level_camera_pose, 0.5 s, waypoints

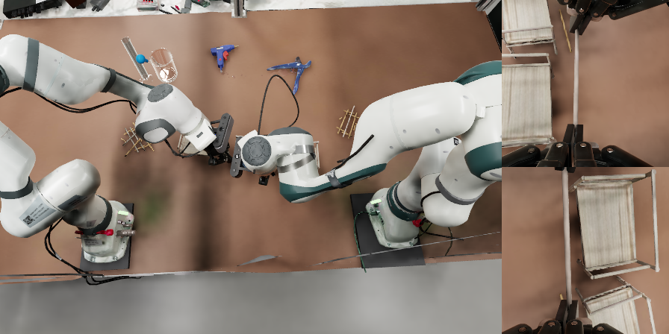R 61 979 349, 14 96 23, 20 -25 95, 4. L -73 979 380, 47 86 -21, -22 -12 -97, 4. Camera 1145, 0 94 34, 100 0 0
R515745337514596523520475595004 L482745345547586479478488403004

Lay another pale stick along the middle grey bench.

R515773337513592537510462592000 L481774341550587497489503401000
